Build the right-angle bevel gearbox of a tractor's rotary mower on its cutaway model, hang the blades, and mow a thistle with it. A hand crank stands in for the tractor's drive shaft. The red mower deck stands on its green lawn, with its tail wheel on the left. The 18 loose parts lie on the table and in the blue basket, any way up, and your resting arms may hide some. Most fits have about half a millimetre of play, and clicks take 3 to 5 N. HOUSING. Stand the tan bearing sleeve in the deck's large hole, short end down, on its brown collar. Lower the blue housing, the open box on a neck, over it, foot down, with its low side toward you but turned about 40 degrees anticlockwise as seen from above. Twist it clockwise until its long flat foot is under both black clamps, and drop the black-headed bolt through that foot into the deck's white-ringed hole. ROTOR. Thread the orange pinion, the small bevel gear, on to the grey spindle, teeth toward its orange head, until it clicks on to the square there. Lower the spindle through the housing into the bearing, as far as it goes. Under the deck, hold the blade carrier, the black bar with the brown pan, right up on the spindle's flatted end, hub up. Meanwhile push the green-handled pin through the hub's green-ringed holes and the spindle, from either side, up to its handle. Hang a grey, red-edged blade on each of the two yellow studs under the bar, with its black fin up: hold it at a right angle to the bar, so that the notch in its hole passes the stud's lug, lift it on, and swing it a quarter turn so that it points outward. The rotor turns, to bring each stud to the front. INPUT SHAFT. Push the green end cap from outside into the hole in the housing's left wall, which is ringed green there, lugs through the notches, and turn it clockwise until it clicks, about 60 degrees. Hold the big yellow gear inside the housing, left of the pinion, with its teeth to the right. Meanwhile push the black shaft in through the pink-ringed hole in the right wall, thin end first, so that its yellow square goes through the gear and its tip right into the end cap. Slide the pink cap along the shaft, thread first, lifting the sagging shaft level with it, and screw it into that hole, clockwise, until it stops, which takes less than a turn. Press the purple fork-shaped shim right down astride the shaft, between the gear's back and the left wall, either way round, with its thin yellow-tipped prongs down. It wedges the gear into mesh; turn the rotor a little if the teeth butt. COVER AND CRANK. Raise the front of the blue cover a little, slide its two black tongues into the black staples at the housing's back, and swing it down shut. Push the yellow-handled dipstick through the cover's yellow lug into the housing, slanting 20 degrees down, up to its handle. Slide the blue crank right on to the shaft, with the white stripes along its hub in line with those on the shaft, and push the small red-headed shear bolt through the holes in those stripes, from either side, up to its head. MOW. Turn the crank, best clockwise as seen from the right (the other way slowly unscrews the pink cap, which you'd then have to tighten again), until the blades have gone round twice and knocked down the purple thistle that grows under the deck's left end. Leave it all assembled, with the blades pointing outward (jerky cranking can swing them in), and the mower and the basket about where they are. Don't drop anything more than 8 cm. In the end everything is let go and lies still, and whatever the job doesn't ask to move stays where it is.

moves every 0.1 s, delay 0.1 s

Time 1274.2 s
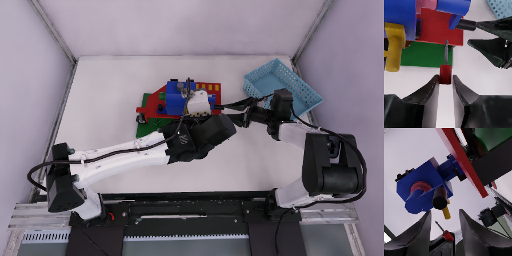C562 R529670356413525544499586449036 L512656335515552584596473500015

R493501514502502499500
R495500514502503499500
R496498515503503499500
R495498515503503499500
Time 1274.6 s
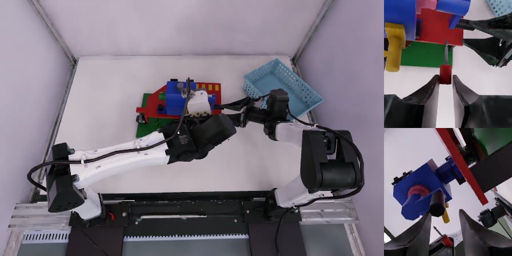C562 R526671357413525543499586449036 L512656335515552584596473500015

R495498514502503499500
R497498514502502499500
R498498512502502498500
R500497512502502498500
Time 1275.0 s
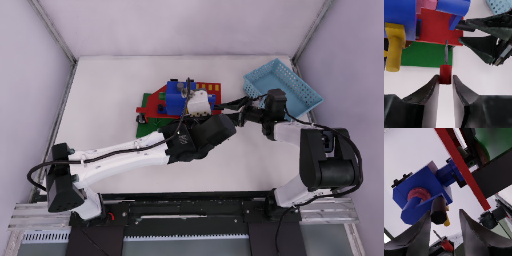C562 R525672357414525544499586449036 L512656335515552584596473500015

R500497511502502498500
R500497511502502499500
R500497510502502499500
R501497509
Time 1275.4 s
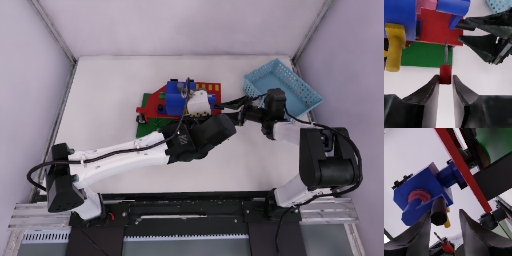C562 R525672359414525544499586449036 L512656335515552584596473500015

R501497506
R501497504
hold
hold
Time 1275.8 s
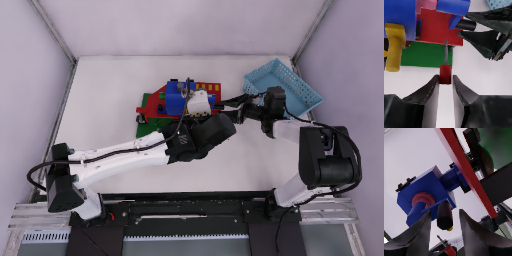C562 R525671360415525546499587450036 L512656335515552584596473500015

hold
hold
R500500500500500500464
R500500500500500500464
R500500500500500500475
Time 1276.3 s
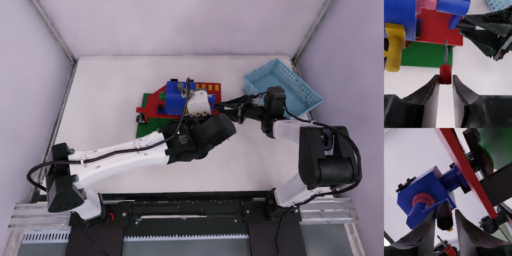C562 R525671361415525546498587451017 L512656335515552584596473500015

R500502498500500500483
R500501498500500500483
R500501498500500500483
R500502498
R500502498
R500501498
R500501498
R500501498
R500502498
R500502498
R500501498
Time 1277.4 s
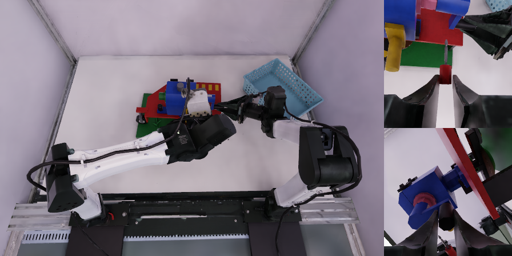C562 R525671361415524546498587451017 L512656335515552584596473500014

R500501499
hold
hold
hold
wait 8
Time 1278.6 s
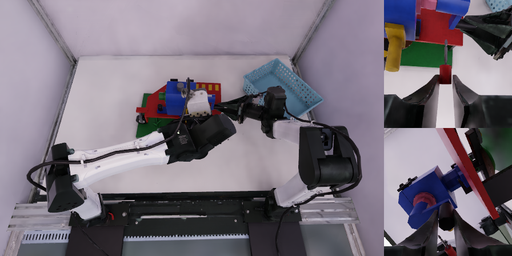C562 R525671360415524546498587451017 L512656335515552584596473500014

R500501501
R500500502
R500500506
R501500510
R501499513
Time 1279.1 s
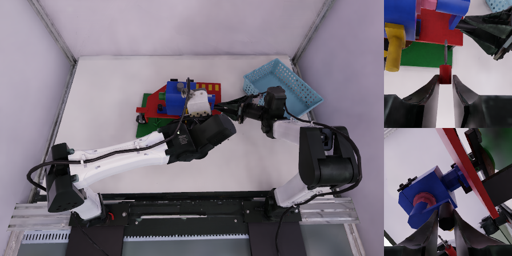C562 R525671360415524546498587451017 L512656335515552584596473500014

R501498517
R501497519
R501495519
R501494519
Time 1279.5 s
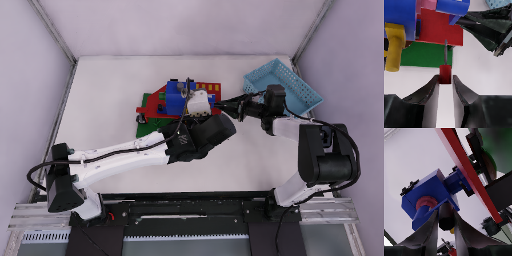C562 R525671363415525546498586449017 L512656335515552584596473500014

R501492519
R502491519503500500490
R501489518504500500490
R502488518504499500490
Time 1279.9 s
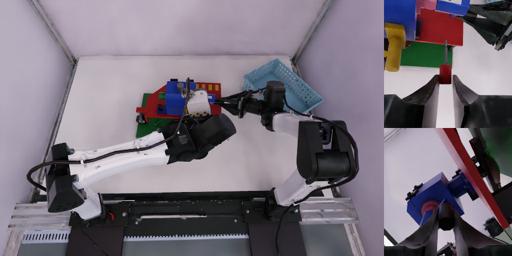C562 R525670366415526546498585448017 L512656335515552584596473500014

R501486518504499500490
R501484518505499500490
R501483516505499500490
R501481515506499500490
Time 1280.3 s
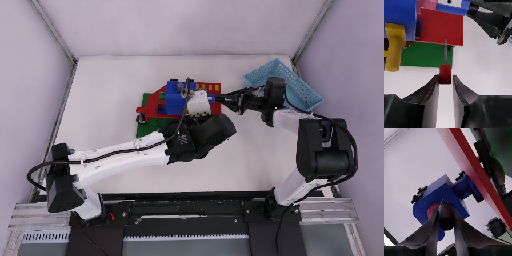C562 R525668369415527545498584446017 L512656335515552584596473500014

R501479515506499500490
R501477515507499500490
R501476514507499500490
R501475512507499500490
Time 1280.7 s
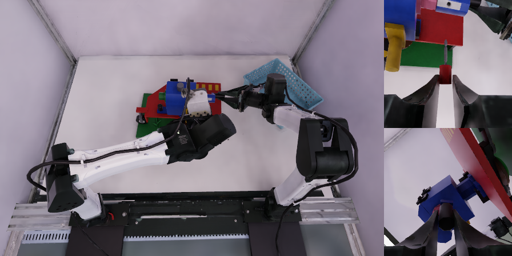C562 R526666371415528545498584445017 L512656335515552584596473500014

R501474510507499500490
R500475509508499500490
R500475508508499501490
R500475508509499501490
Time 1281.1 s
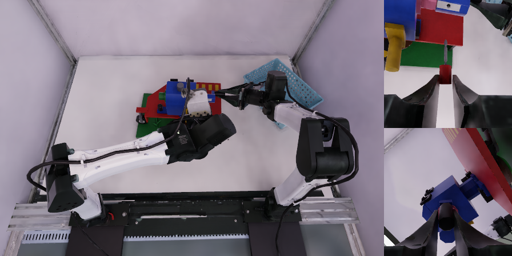C562 R526665371416529545498583444017 L512656335515552584596473500014

R500475508510499501490
R500475508510499501490
R500475508510499501490
R500475508510499501490
R500475508510499501490
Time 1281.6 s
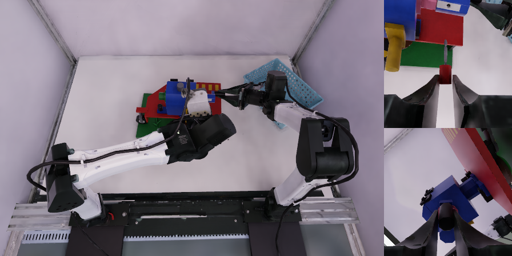C562 R526665371416529545498583444017 L512656335515552584596473500014

R500477507509499501490
R500483504507499500490
R500489501505499500490
R500495500503499500490
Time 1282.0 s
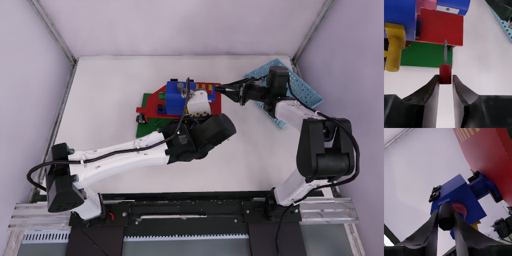C562 R526659373415526546498586449017 L512656335515552584596473500014

hold
hold
hold
hold
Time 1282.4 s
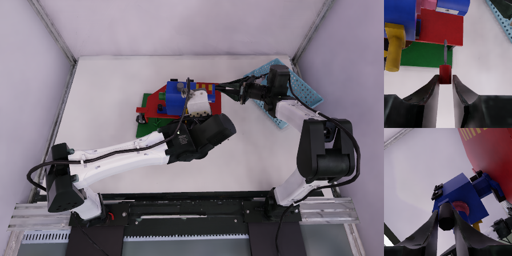C562 R526658373415525547498587451017 L512656335515552584596473500014

R500502500
R500502500
R501502500
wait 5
R499502499
R499502499
R499502499
L501503505
R500502500 L501506509501501500490
L502505514502501500490
R500502500 L500505518
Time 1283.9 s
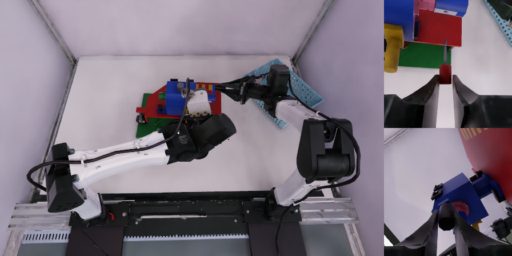C562 R526658373415525547499587451018 L512656336516551585596472499014

L501501515
L502501514501502500490
L503503511501503501490
L503504512501503501490
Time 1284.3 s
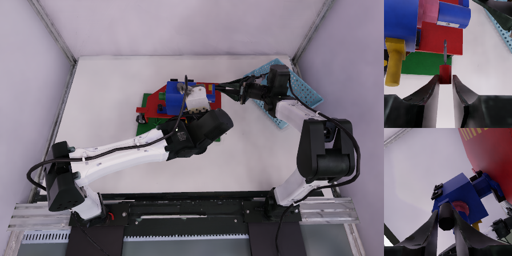C562 R526658373415525547499587451018 L512655340516549586596471499014

L502504510500502502490
L502504510
L503504510
L503504512
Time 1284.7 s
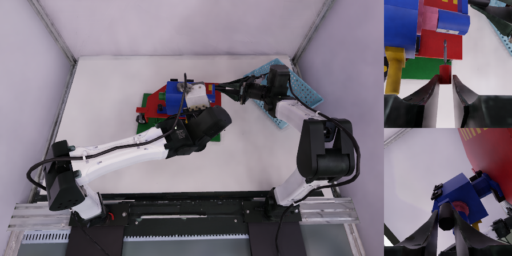C562 R526659373415525546499587451018 L511655342516548586596471498014

L504503511
L505504508
L507504505
L508504504
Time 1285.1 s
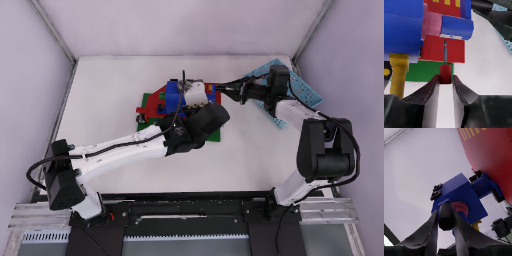C562 R526659373415525546499587451018 L511655343516548586596472498014

L507504504
L507504505
L506503504
L504501504
L502498502
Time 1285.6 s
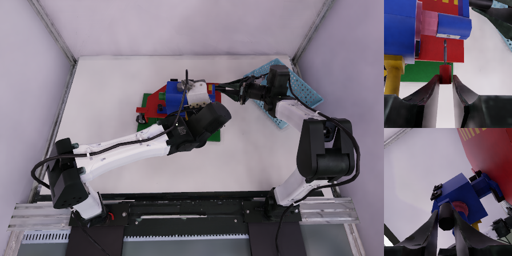C562 R526659373415525546499587451018 L512657344516549585596473497014

L501497501
L500498500
hold
hold
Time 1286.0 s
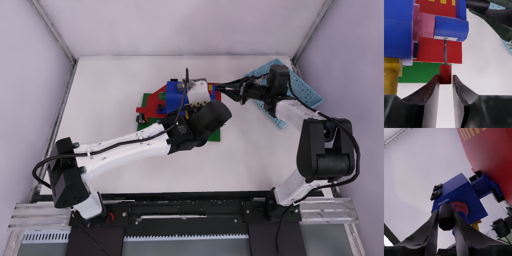C562 R526659373415525546499587451018 L513656344517549585596472497014

hold
L499500503499500500490
L500499505497501500490
L500499508496501500490
L500500506496501501490
L499502502497501502490
L499502500
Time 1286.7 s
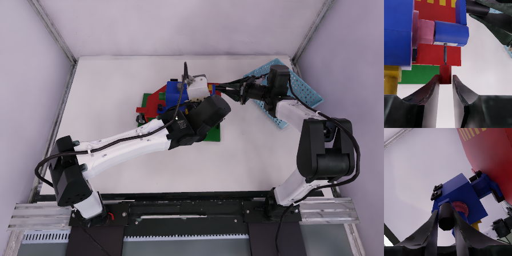C562 R526659373415525546499587451018 L513655347518551584596471497014

hold
hold
hold
L500501503500500500490
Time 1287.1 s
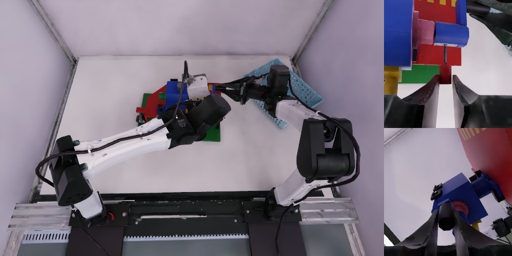C562 R526659373415525546499587451018 L513655347518552584596472497014

L501500505
L502499508500500498490
L502499510
L502499511
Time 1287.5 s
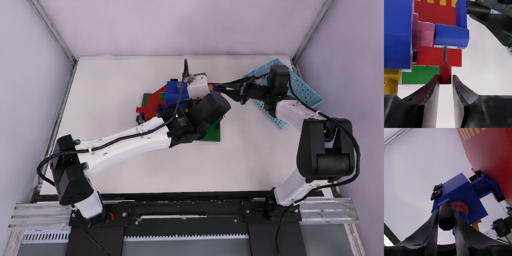C562 R526659373415525546499587451018 L513655348518553583596471497014

L502499510
L502500512
L501501512501499500490
L501501511
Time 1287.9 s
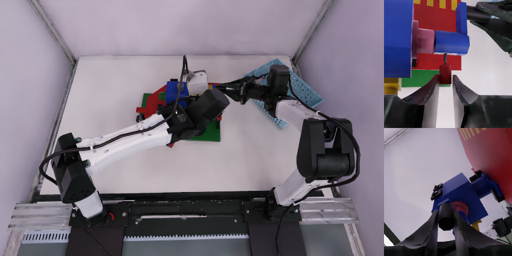C562 R526659373415525546498587451018 L513656350518553583596471497014

L500501511
L500502510
L500502510
L500502508
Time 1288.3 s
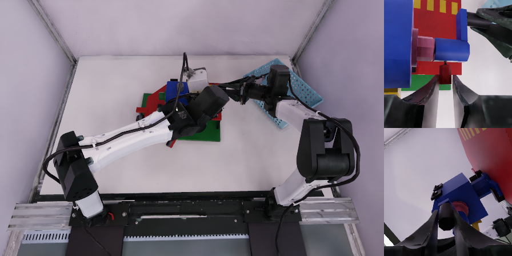C562 R526659373415525546498587451018 L513656353518553583596471497014

L500502506
L497501506501499501490
L496500507502498501490
L494500509502497501490
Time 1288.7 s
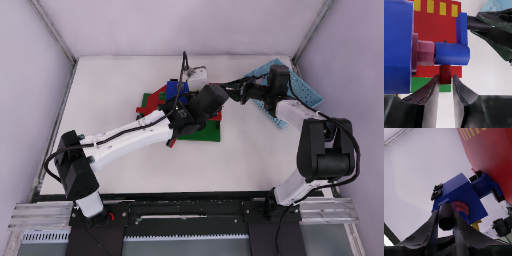C562 R526659373415525546498587451018 L513656354518553583596471497014

L494499510502496501490
L492499512503495500490
L490498514503494500490
L488497515504493501490
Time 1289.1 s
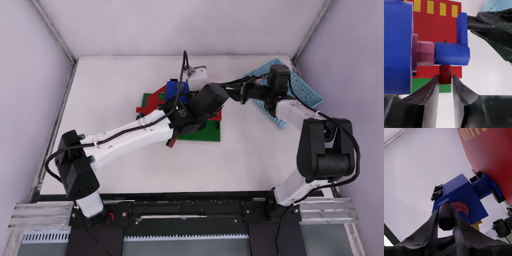C562 R526659374415525547498587451018 L513656354518553583596472497014

L488497515504493500490
L486496517504492501490
L484496519505491501490
L482495522506490501490
L482495521506490501490
L480494523506489501490
L478493526507488501490
L476493528507487501490
L476492528507486501490
R500500498 L476493527507486501490
R500500498 L476493527507487501490
R499500498 L476493527507487501490
R499501498 L476493527507487501490
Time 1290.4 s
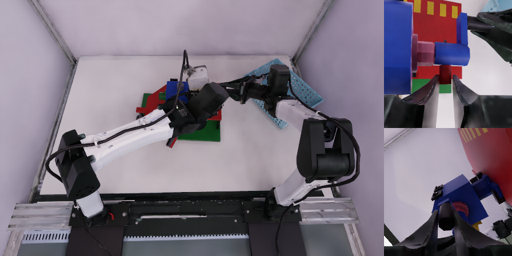C562 R526659374416525547498587451018 L513656354518553583596472497014

R499500498 L476493527507487501490
R499500498 L476493527507487501490
R500501498 L476493527507487501490
R500501498 L476493527507487501490
R500500498 L476493527507487501490
R499500498 L476493527507487501490
R500501498 L482495520505490501490
R500501498 L488497513504493501490
R499500498 L493498507502497501490
R499500498 L498500502500499500490
R500501498 L499501501
L498500502500499500514
L498500503501499500510
L498500503501499500509
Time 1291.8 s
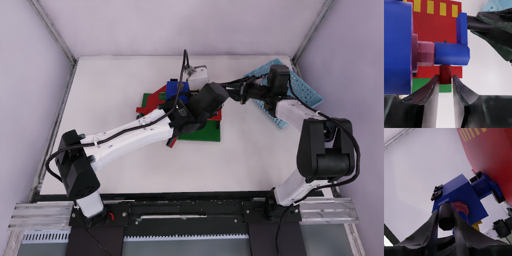C562 R526659373415525546499587450018 L513656354518553583596472497025

L499500502
hold
hold
L499502495499499500500
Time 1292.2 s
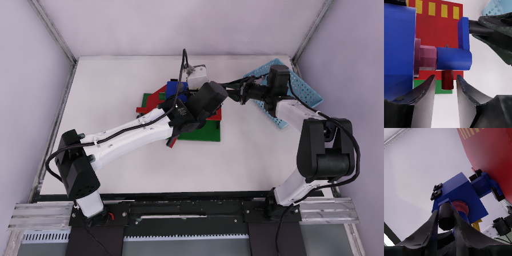C562 R526659373415525546499587450018 L512655355518553583596472497024

L498504490
L497506487498499501500
L496507486497499501500
L495501485499499501500
